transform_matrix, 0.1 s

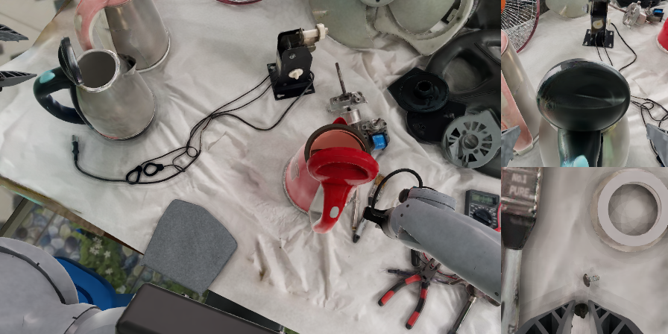R 358 -241 13, 14 -1 -99, 0 -100 1, 8. L 355 529 299, 53 -60 -60, -76 -65 -2, 82. Camera 97 -5 942, 30 11 -95, 34 -94 0
right matrix: 0.989 -0.001 0.145 0.358 0.000 -1.000 -0.006 -0.241 0.145 0.006 -0.989 0.013; gripper: 0.008
left matrix: 0.380 -0.756 0.533 0.355 -0.463 -0.654 -0.598 0.529 0.801 -0.019 -0.599 0.299; gripper: 0.082

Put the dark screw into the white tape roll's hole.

right matrix: 0.990 -0.001 0.143 0.357 0.000 -1.000 -0.006 -0.239 0.143 0.006 -0.990 0.012; gripper: 0.000
left matrix: 0.380 -0.756 0.533 0.355 -0.463 -0.654 -0.598 0.529 0.801 -0.020 -0.599 0.299
